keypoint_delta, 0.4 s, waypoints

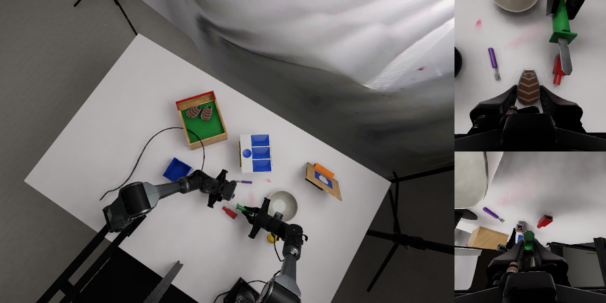R 84 1102 -33, -66 65 37, -40 11 -91, 17. L -4 1155 43, 42 89 -20, -38 -3 -92, 42. Camera 1187, 0 98 19, 100 0 0

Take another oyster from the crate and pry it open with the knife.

R500500500493502485507498515 L498508501512503540480501463
